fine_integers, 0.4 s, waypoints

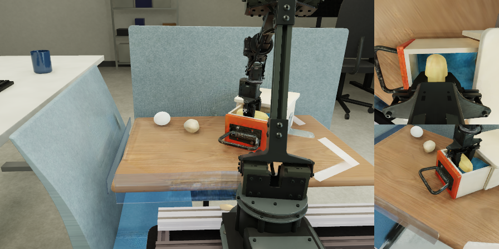R 354 -48 78, 5 -1 -100, 84 -55 5, 28. Camera -373 133 349, 93 -2 -38, -2 -100 0
35386,-4850,7830,27334,14828,684,2774

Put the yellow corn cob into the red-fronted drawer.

35325,-4900,7669,27190,14914,723,4274
